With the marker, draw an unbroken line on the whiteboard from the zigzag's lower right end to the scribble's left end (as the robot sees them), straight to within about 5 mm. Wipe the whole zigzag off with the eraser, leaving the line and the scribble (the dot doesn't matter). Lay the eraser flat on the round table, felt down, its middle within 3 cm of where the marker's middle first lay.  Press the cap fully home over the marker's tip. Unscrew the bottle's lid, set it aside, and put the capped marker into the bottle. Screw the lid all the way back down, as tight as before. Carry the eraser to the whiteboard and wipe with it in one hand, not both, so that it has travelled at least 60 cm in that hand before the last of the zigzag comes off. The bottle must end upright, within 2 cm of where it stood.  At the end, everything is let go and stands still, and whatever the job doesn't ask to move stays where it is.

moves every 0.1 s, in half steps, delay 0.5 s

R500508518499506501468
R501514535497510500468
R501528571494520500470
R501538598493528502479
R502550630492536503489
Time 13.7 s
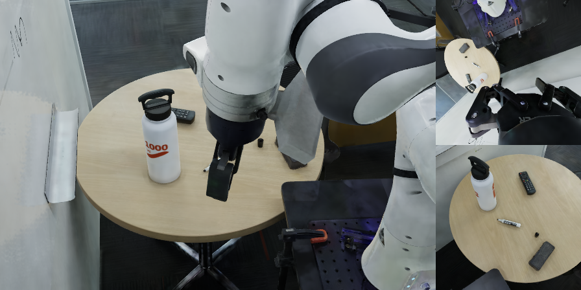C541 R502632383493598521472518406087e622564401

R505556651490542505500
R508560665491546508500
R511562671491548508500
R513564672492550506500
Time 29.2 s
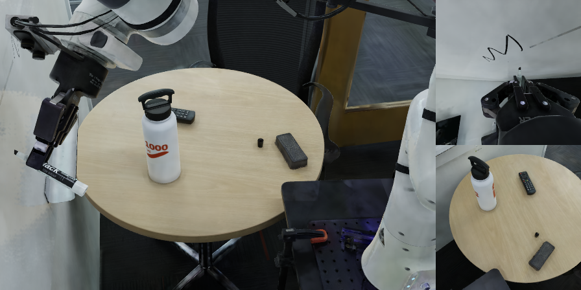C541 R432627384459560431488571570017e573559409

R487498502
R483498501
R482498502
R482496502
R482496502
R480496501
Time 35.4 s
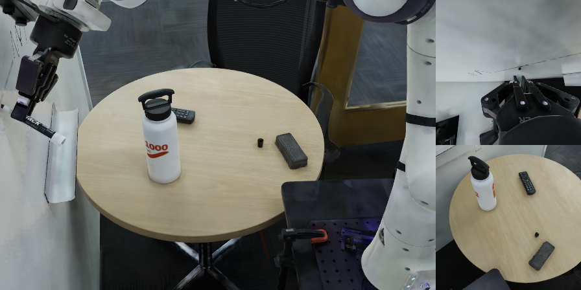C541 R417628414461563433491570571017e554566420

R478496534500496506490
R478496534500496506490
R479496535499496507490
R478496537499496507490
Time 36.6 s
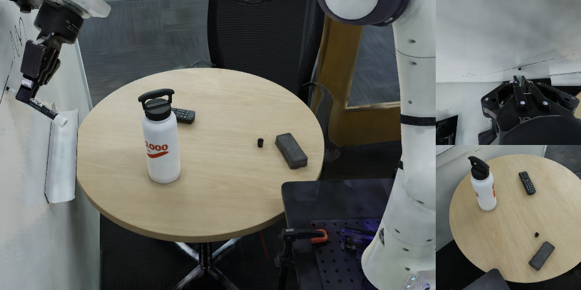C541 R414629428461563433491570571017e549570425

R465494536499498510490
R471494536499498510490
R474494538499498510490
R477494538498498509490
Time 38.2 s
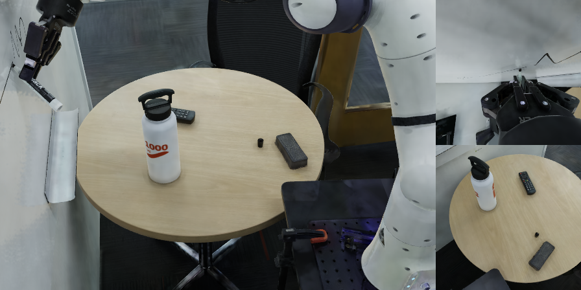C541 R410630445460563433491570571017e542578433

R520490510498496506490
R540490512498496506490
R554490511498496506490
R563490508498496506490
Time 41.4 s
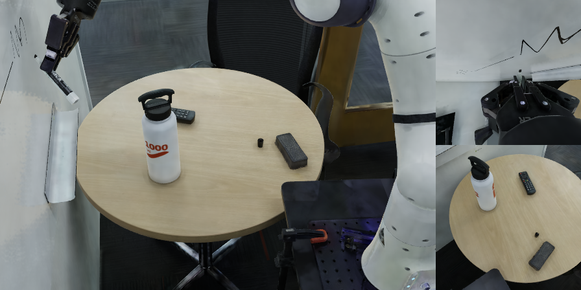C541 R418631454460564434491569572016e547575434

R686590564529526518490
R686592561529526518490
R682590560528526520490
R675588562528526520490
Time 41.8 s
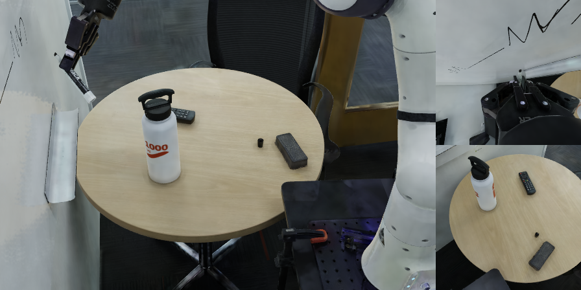C541 R426635461454567442495564577016e554570431

R668588567530526521490
R659588574530528521490
R652588579531528519490
R641588588532528518490
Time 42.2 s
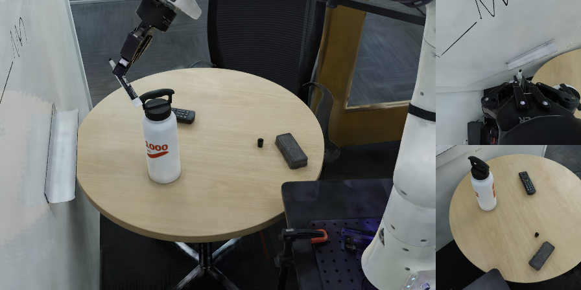C541 R448649476442571460503551586016e568562425

R632590596532526518490
R620590606532526518490
R610598620534526516490
R598604633533526514490
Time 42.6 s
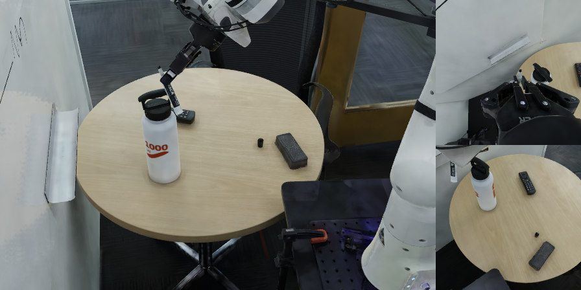C541 R470664490432570480513539591016e577560422

R589610641533526514490
R577608649533526514490
R569606657535526515490
R568606665535526515490
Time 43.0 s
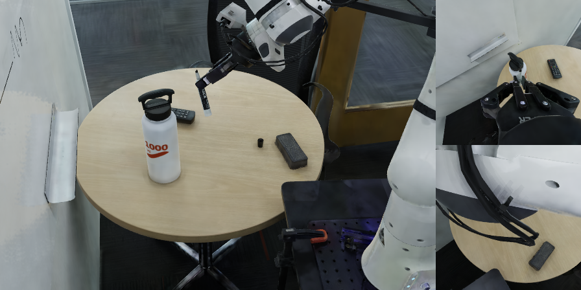C541 R490678508423564504526526593016e577561427

R568608667535526515490
R561610651532524512490
R554610631529520510490
R536606589520514504490
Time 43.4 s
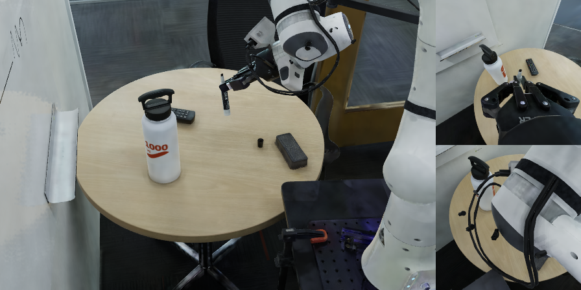C541 R503694528421556525539514591016e569568440

R520600555514506502490
R507582531510502501490
R503566521508502500490
R504544517507502501490
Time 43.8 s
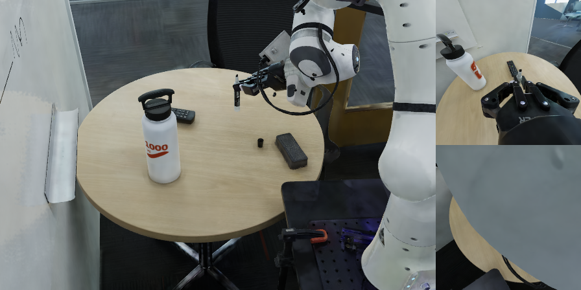C541 R511707547421547540549506587016e563578454

R506526514509502502490
R509516514509502502490
R512512513509504502490
R513510512507504501490
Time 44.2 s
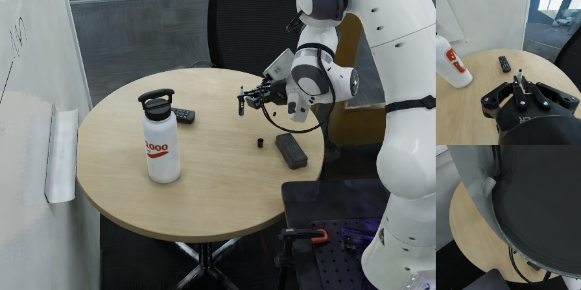C541 R514722554422544545551503586016e558591464

R512512511507504501490
R510506509507502501490
R510502509507502501490
R510498509509502502490
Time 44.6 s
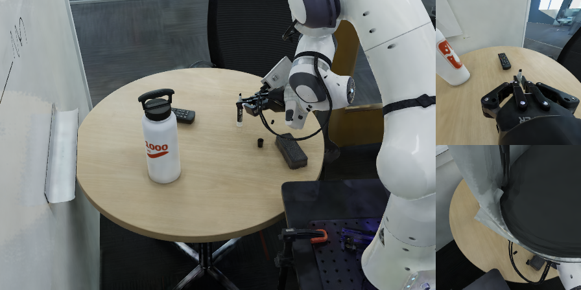C541 R513728554422544545551503586016e556596467

R510496509509502502490
R512496508507502501490
R512496508507504501490
R510496506507502501490
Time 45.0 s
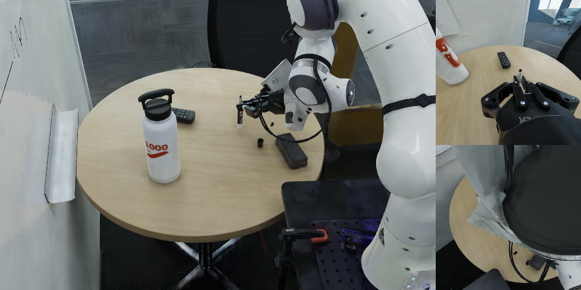C541 R513730554422544545551503586016e556597468

R507496504
hold
hold
R498500496
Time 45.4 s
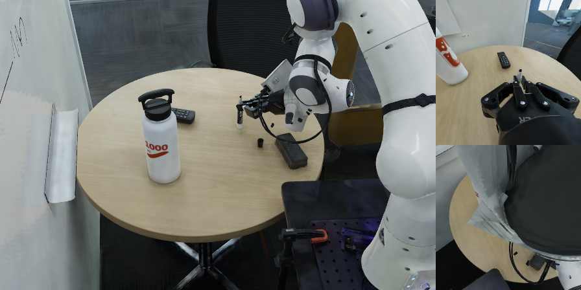C541 R514730555422544545551502586016e556597468

R497500495
R498500496
R501500496
hold
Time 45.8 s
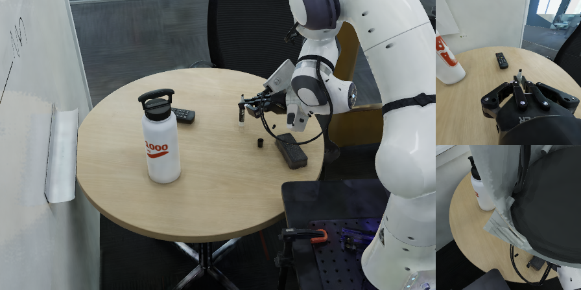C541 R515729556422542547552500585016e557598469

hold
hold
hold
hold
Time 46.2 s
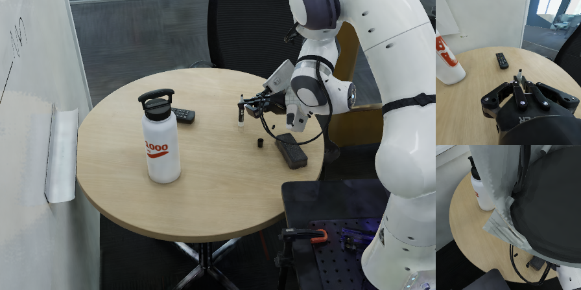C541 R515729556422542547552500585016e557598469

hold
R500504500
R503510500499502499490
R503512500
R503516500
R500520500
R499520501
R497522503
R496522504
R495522506
R495524506
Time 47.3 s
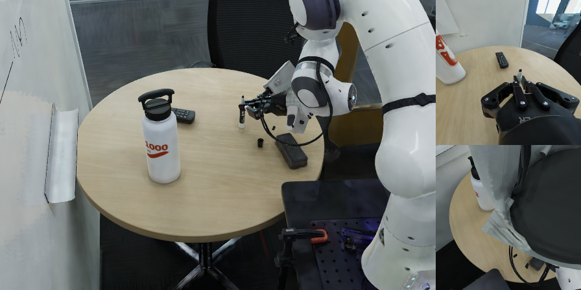C541 R515731555423542548553501585016e557598469

R493524507
R493530507
R495534509
R496540507
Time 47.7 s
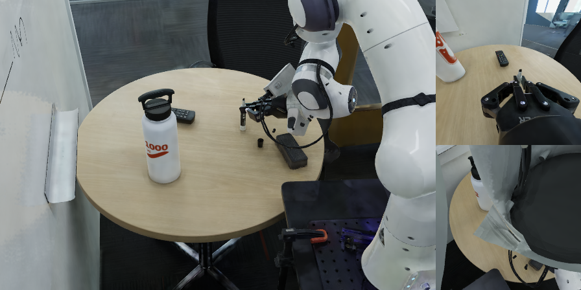C541 R516732555423543548553501585016e557599469

R496544507
R500500500500500500490
R500500500
hold
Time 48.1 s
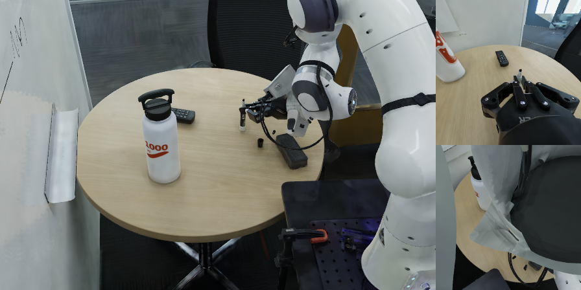C541 R516733555423542548553500585016e557599470

hold
R500500500500500500540
R500500500500500500540
R500500500500500500540
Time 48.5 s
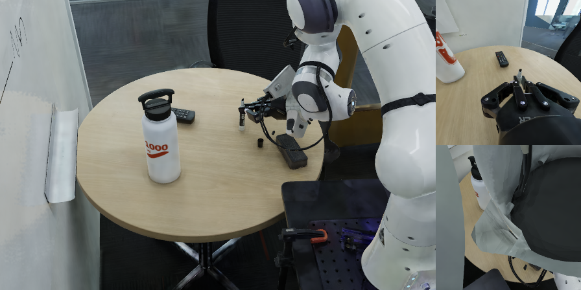C541 R515733555423541548553500585016e556600470

R500500500500500500540
R500500500500500500540
R503500500500500500538
R503500500500500500530
R501500501500500500521
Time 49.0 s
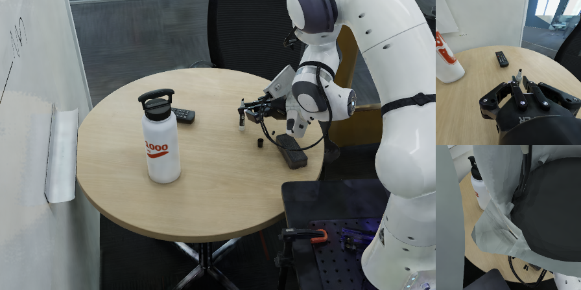C541 R515733555423541548553500585029e556600470

R500500500499500499513
hold
hold
hold
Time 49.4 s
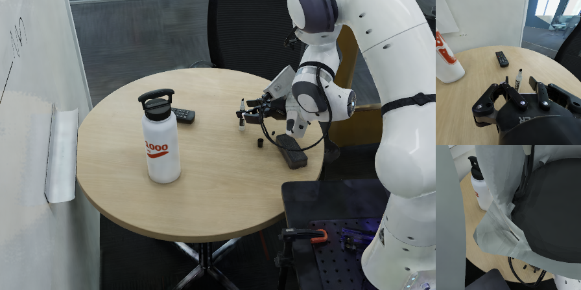C541 R515733555423541548553500585063e557600470

hold
hold
hold
hold
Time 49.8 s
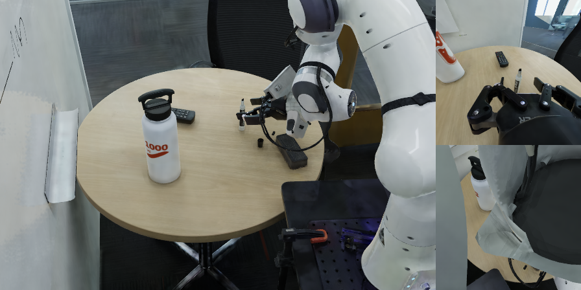C541 R515733555423541549553500585080e557600470

hold
hold
hold
R508492494
R518484486
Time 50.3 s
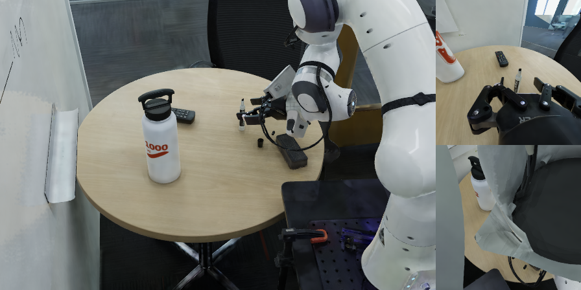C541 R515733555423541549553500585080e557600470

R527476481
R536470478
R541466478
R543464476
R541464472502500504500
R539464471503498503500
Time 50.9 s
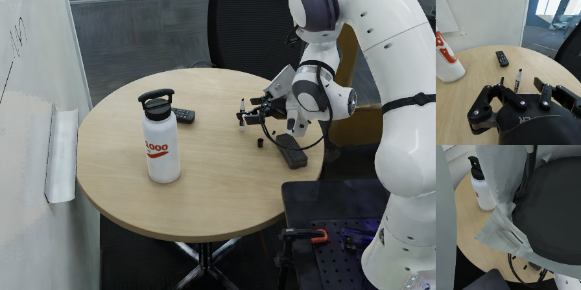C541 R516732554423542548553500585080e558598469

R527470460507484498500
R516476452511470494500
R506482439516450488500
R500488428522438485500
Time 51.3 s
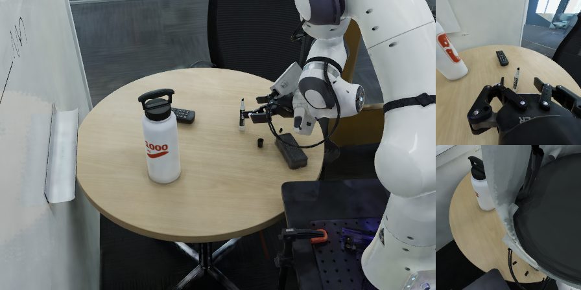C541 R520729552423543548553500585080e559595468

R497492419524428482500
R494496414524422479500
R491498411526418477500
R486498413527416476500
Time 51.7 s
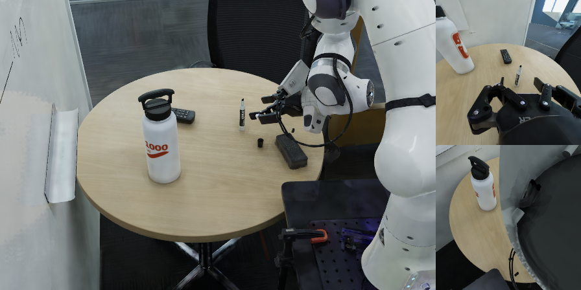C541 R524726546421545541544497590080e562591466

R487500419527416476500
R490502421525416474500
R500504433525416474500
R509506444524416473500
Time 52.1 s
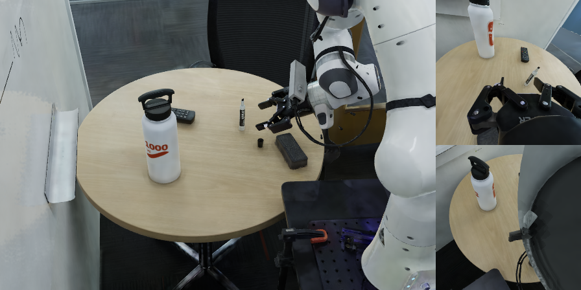C541 R524726534416552515508485599080e562589465

R523506459525416472500
R531508471525416472500
R542508486524416473500
R551510497524416473500
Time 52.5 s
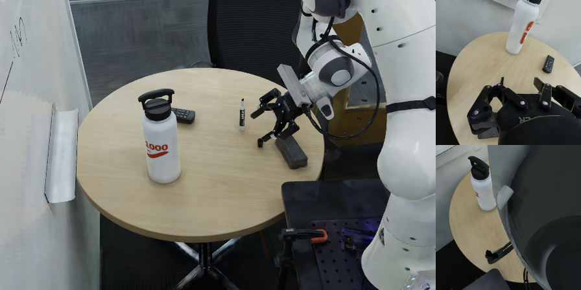C541 R523727521424563486463475590080e559587462

R563512510524416473500
R572514521522416472500
R578516529522416472500
R581520535521416470500
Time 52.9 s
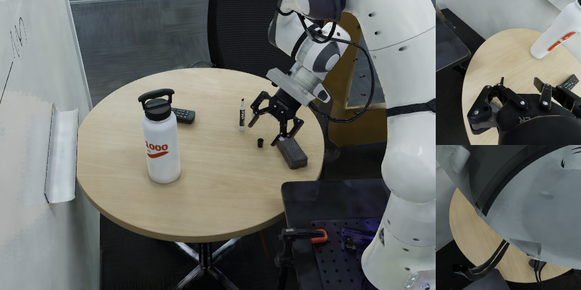C541 R527728513449578464422475557080e555586458

R574522534517422472500
R568522531515430474500
R554528524510446480500
R542532519506460484500
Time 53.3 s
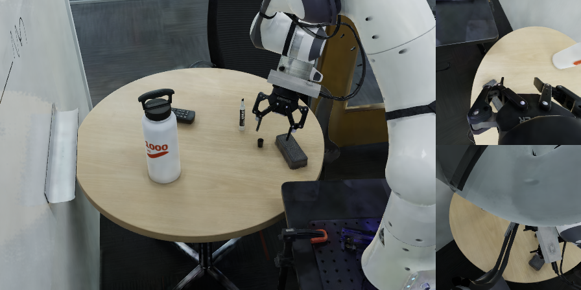C541 R535727515474587459404482521080e552586456

R532542509502474489500
R524548506500484492500
R519544503497492495500
R511538502497494497500
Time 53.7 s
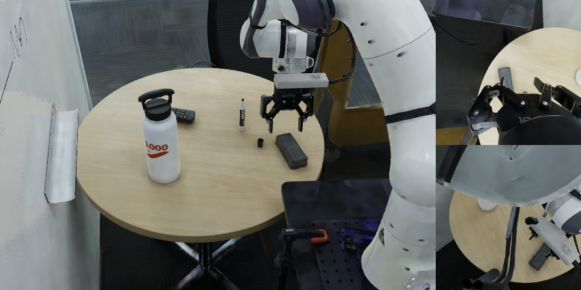C541 R546729520503594465402495479080e548587454

R506528502
R500520503
R500516503
R499514504
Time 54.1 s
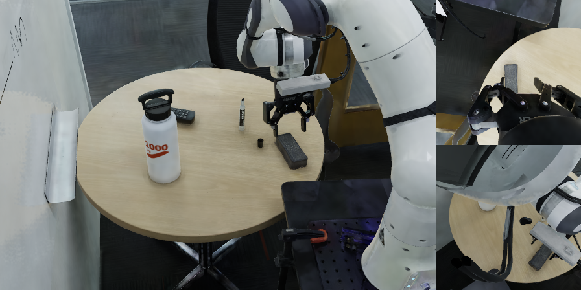C541 R549733521509594468404499471080e546589454

R500514503
R500514503
R499514501
R500510500
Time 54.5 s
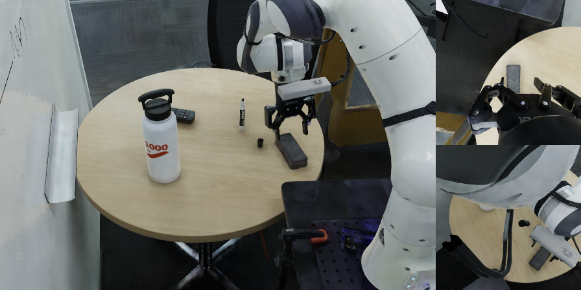C541 R550735521511594468405501469080e545591454

R500506500
hold
R500496497
R500494497
R500494497
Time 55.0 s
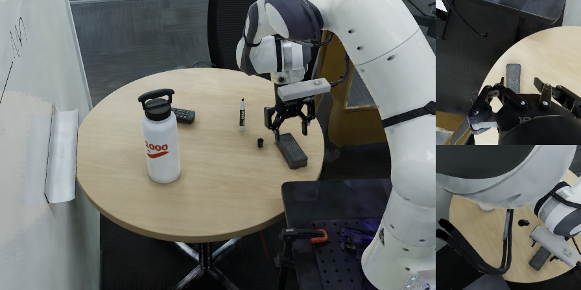C541 R550736521511594468405500468080e544592455

R500496497
R500496497
R500496497
R500496497
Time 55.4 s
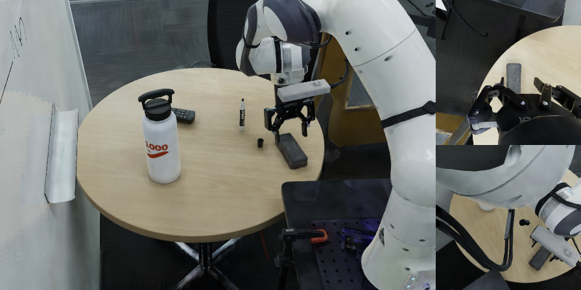C541 R550737521511594467405500468080e543593456

R500496497
R500496497
R500496497
R500496497
R500496497
R500496497
R500496497
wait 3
R503500497
hold
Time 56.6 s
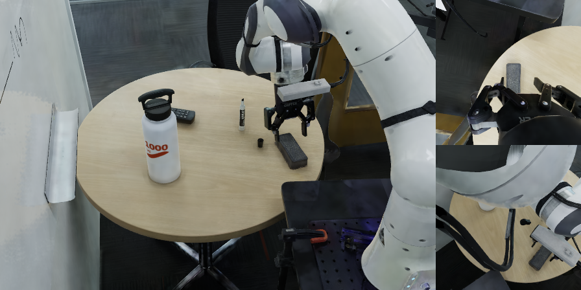C541 R549737521510594467405499469080e544593456

hold
hold
hold
hold
R506516511501502499500
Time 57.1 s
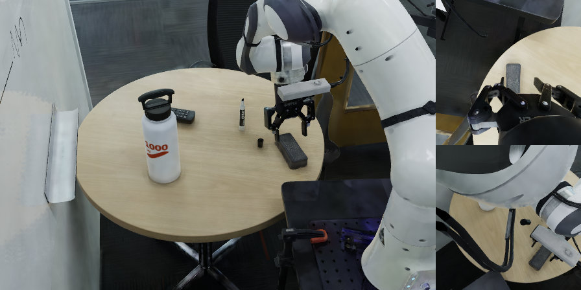C541 R550737521510594467405499469080e544593456

R514534523500504497500
R516554525
R516576527
R507582528
R500580527
R496568526
R493558523
R493544523
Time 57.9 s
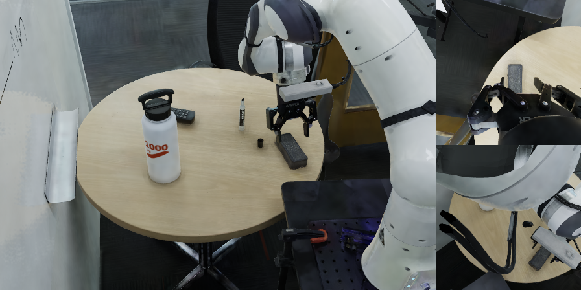C541 R552739521510593466404500470080e544595457

R493534523
R494530522
R494528522
R496528520
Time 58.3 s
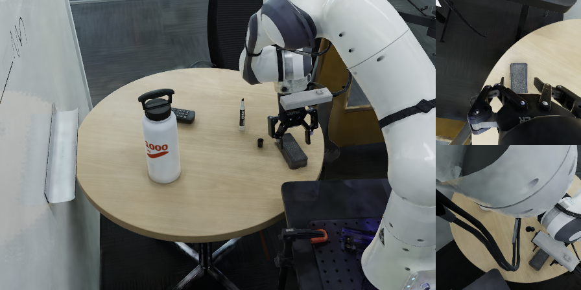C541 R553745522511593465404501471080e543599460

R494528519
R497524516
R498518511
R499510507
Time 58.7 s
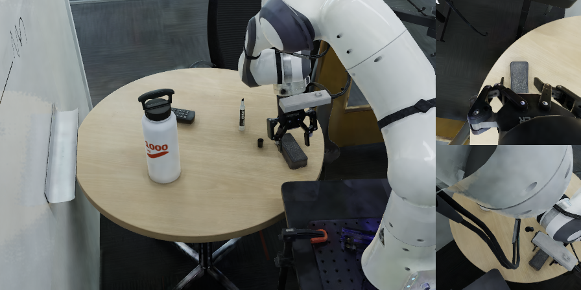C541 R553747522512593465404501471080e542601461

R497502503
hold
R499494499
R500494497
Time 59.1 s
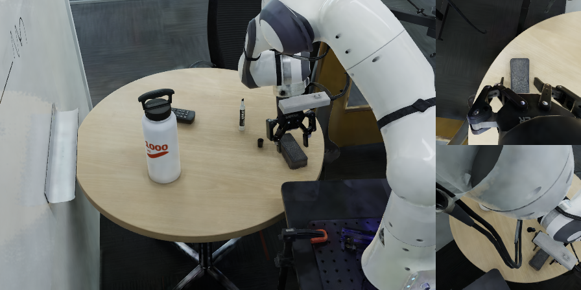C541 R552750524511594466404500471080e543603462

R501496496
R501496496
R501496496
R501496496
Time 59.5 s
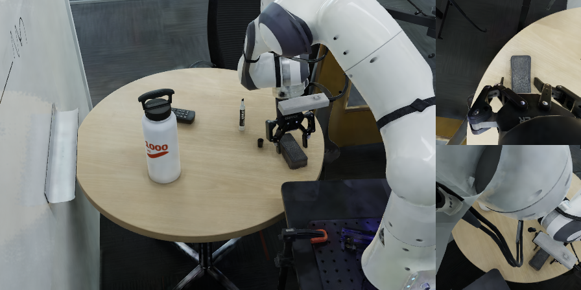C541 R552751525511594467405500470080e542604463

R501496496
R501496496
R501496496
R501496496
R501496496
R501496496
R501496496
R500496497
R500496497
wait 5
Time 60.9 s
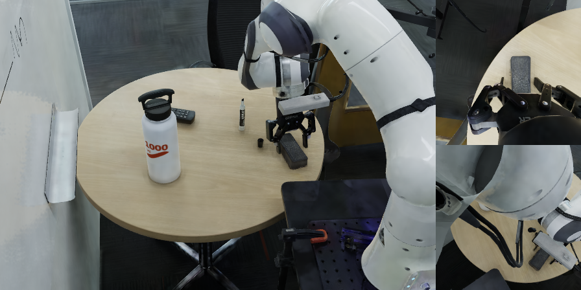C541 R552751524511594466404500471080e543604463

R500502500501500499460
R499502501501500499460
R499502501501500499460
R500500503501500499460
R501500501500500500460
